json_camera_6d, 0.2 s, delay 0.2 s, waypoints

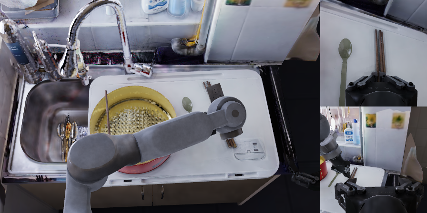R 395 118 991, -28 -70 66, 95 -28 12, 102. L 189 24 1206, 8 0 100, 95 -31 -7, 6. Camera 1095, 0 -46 -89
{"right": {"position": [0.395, 0.118, 0.991], "rotation": [-0.100, -0.663, -0.742, 0.954, -0.275, 0.118], "gripper": 0.102}, "left": {"position": [0.189, 0.024, 1.206], "rotation": [-0.314, -0.949, 0.020, 0.946, -0.314, -0.075], "gripper": 0.006}}

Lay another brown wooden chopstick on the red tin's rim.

{"right": {"position": [0.395, 0.118, 0.991], "rotation": [-0.100, -0.663, -0.742, 0.954, -0.275, 0.118], "gripper": 0.102}, "left": {"position": [0.184, 0.015, 1.185], "rotation": [-0.314, -0.949, 0.019, 0.946, -0.314, -0.075], "gripper": 0.000}}
